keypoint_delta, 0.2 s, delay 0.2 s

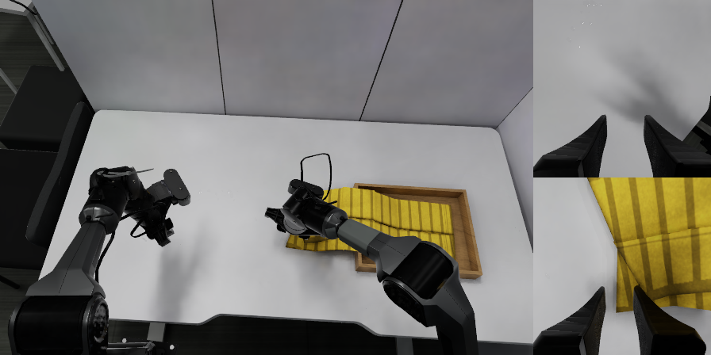R 71 912 374, 0 98 20, 94 6 -33, 28. L -220 812 340, 14 99 8, 51 -1 -86, 38. Camera 960, 0 87 49, 100 0 0

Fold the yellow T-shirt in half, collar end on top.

R471510499533508492541492486 L500500500502500496498500504
